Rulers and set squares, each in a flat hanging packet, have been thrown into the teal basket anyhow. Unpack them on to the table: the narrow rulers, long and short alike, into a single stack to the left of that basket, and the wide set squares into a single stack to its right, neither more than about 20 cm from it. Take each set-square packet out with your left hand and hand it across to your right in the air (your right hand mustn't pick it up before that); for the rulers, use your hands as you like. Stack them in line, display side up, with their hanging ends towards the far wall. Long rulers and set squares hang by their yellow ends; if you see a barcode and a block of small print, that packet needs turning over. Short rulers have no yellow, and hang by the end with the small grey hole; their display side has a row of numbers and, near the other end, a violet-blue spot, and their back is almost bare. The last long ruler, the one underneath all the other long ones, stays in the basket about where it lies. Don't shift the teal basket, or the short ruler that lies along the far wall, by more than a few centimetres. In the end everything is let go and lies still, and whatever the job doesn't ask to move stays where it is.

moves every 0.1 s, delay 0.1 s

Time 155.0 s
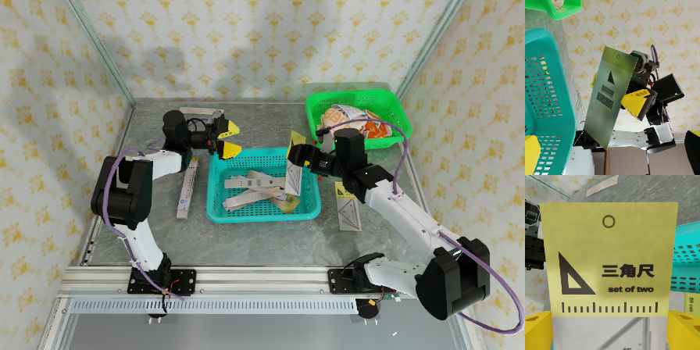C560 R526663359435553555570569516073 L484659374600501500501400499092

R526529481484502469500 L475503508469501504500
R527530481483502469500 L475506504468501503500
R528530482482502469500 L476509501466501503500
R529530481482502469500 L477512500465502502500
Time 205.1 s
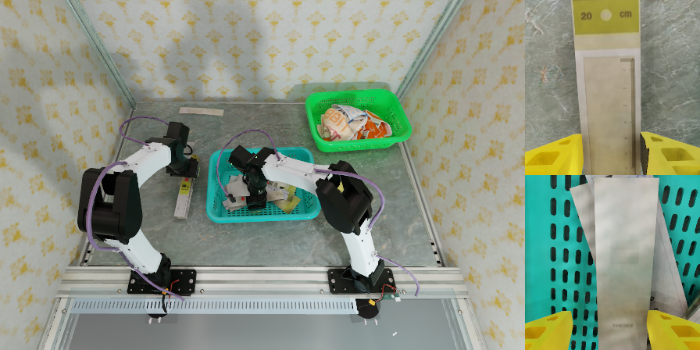C560 R492708343484599498483500599051 L434704369498597526600503495034

R498504507504501500500 L500507507501500497500
R499504506504501500500 L500506507501500497500
R499503506504501500500 L500506506501500497500
R499503506504501499500 L500506506501500497500
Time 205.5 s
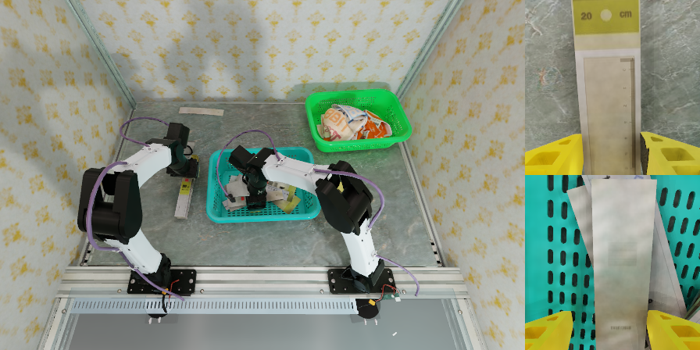C560 R492709343484599498483499599051 L434705370498596527600503495034

R498500507504501500500 L500506506500500497500
R498499506503501500500 L500506505500501497500
R498498505 L500505503
R499498503 L501501503
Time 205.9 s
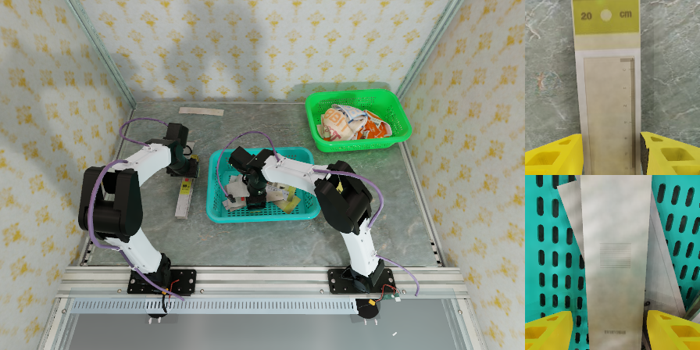C560 R492709344485599500484497599051 L434706371500596527600502495034

R499498502 L501500502
R499498501
R499498501
R499498501
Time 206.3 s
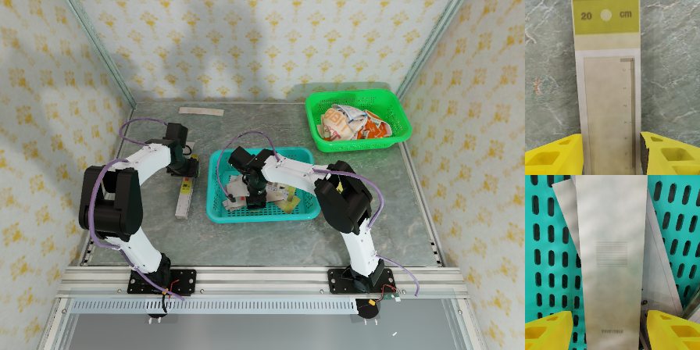C560 R492709344485599501484496599051 L434706371501596527600500494034

R499498501
R499498501
R499498501
R499498501
R499498501
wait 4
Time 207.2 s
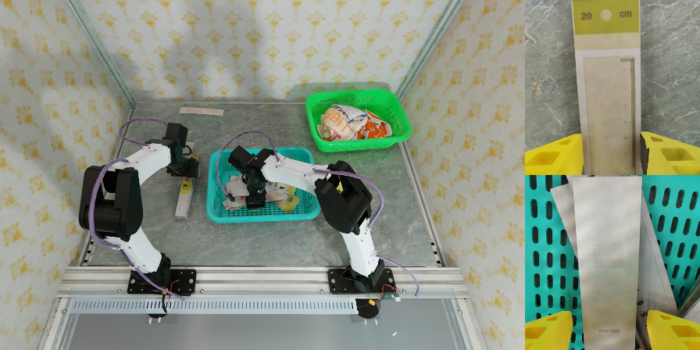C560 R492709345484599502484496599051 L434706371501596527600500494034

R500500500500500500479 L500499500500499500519
R500500500500500500479 L500499500500499500519
R500500500500500500489 L500499500500499500513
R500500500500500500495
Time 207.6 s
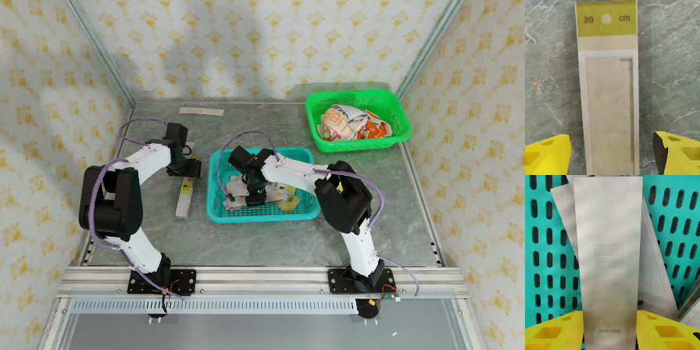C560 R492709345484599502484496599035 L434706371501596527600500494052

R500500500500500500495
R500500500500500500495
R500500500500500500505
hold
L500491500499500498500
L500484500497500495500
R500494500501500502500 L502473499494499488512
R500488500502499504500 L504468495490499482512
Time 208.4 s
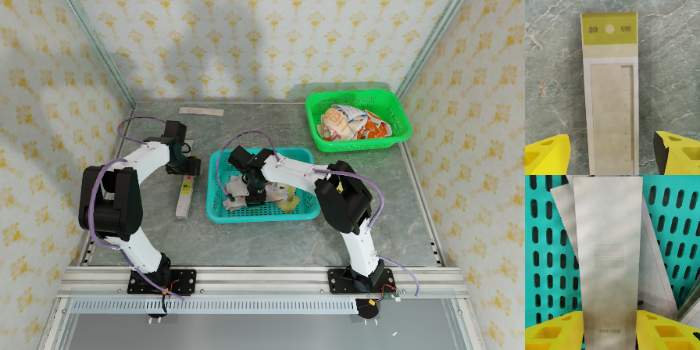C560 R492709345484599502484496599035 L434703373503596528600498495056

R501479500505497511500 L509469490486500478507
R502470501507494517500 L514474484483502476500
R503463500510492523500 L521479480481503474500
R501459504512491526500 L525480477480504473500
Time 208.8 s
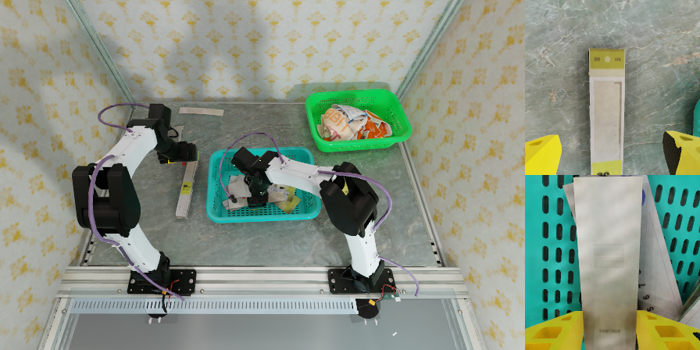C560 R493707343479598503483493598035 L433692377520595524598480500065

R500460507514490528500 L530477477480503472500
R500463507514489529500 L534474478481503472500
R501464507515488529500 L539472479482503471500
R502463507516488529500 L542470479482502471500
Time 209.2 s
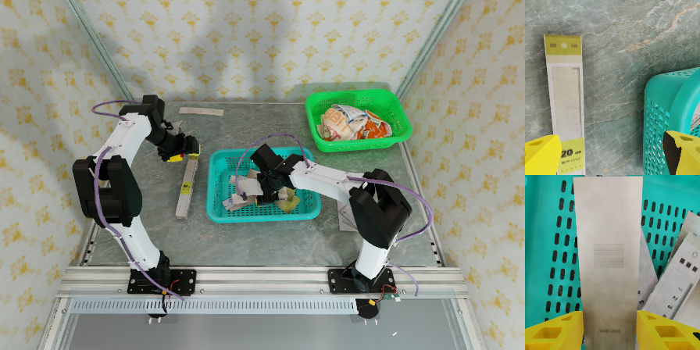C560 R497700344458590510481480596035 L440685375541590511591458503065

R502460507518488529500 L546470480481501471500
R503458506519488530500 L549469480481501472500
R503457506520488530500 L551470481480500472500
R504456506520489529500 L556470481480501472500
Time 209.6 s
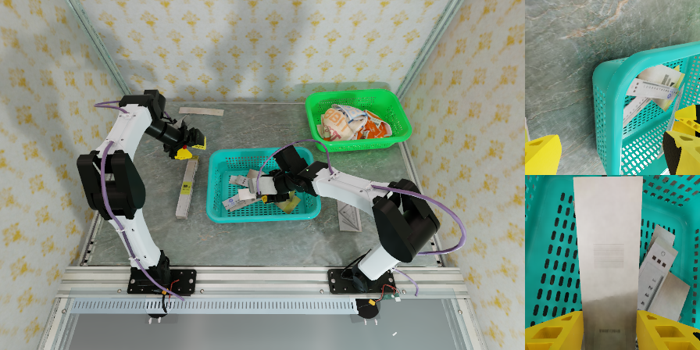C560 R501694345438577516481466592035 L449677375561579502579439508065

R503455507521489529500 L557471483479501471500
R503454506522489529500 L556472485479500471500
R502453506524489528500 L554472486479500471500
R502452506525489528500 L552472487479500472500
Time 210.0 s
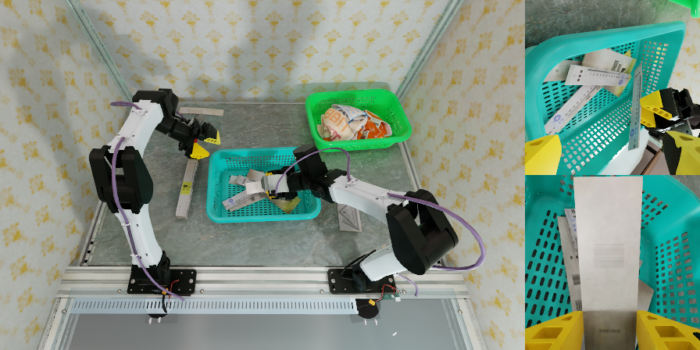C560 R504688348422559521487451586035 L464671373577563492563424517065

R499450506526490528500 L550472488479500471500
R499448507527491527500 L548473489479500471500
R496446508528492526500 L544476490479500471500
R494446509528494526500 L541479491479500471500
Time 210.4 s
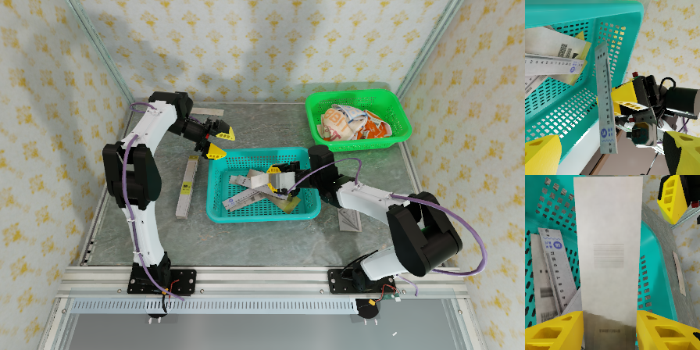C560 R505680352410536525495434575035 L477666371589542484545415529065

R491452509524496522500 L534484492483500475500
R491461507520498518500 L527489493486500480500
R493465506517499514500 L520493495489500484500
R494468504515500512500 L516493496492501487500
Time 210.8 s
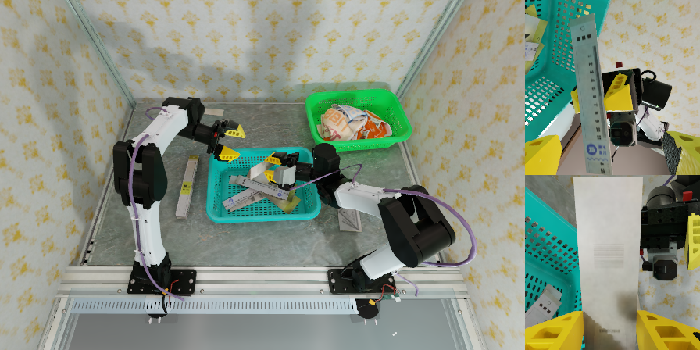C560 R502670356405515528506421561035 L486663370595522480529413541065

R496473502512500509500 L513493495494501489500
R497475501511500509500 L510493494495501491500
R498476501510500508500 L508496494495501493500
R498476501509500508500 L507494494496501494500
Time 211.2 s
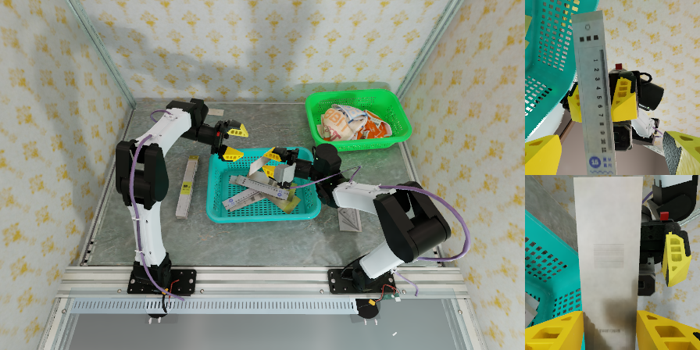C560 R502666358405506530511417555035 L489663370596516479524413544065

R499476501509499508500 L506493493497501494500
R499474501509499509500 L506493492497501494500
R499477501508499507500 L505492493498501495500
R500480499507499506500 L503489495500501496500
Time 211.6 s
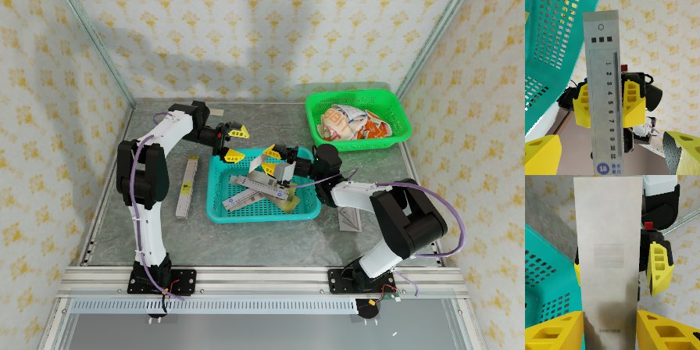C560 R501663359405501530515416552035 L490664370597513479522415548065

R500482498507499505500 L501488497502501497500
R501484498506499504500 L499491498
R501486498505499504500 L499492498
R501487498505499504500 L499495499
